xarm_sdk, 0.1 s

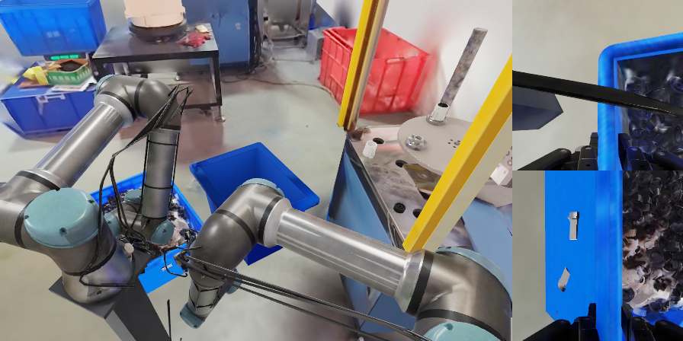R 344 381 217, 38 60 -70, 39 59 71, 30. L 181 497 221, -35 -3 -94, 54 81 -23, 24. Camera -193 -134 1236, 69 29 -66, 38 -92 0
right.set_servo_cartesian([343.7, 380.9, 217.4, 134.7, -0.4, 146.8])
right.set_gripper_position(288)
left.set_servo_cartesian([180.8, 497.1, 220.5, -166.3, -15.4, 143.0])
left.set_gripper_position(235)

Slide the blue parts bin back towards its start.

right.set_servo_cartesian([341.7, 385.3, 228.3, 133.5, -1.0, 146.8])
right.set_gripper_position(2)
left.set_servo_cartesian([171.3, 490.2, 219.7, -165.3, -16.0, 143.1])
left.set_gripper_position(0)
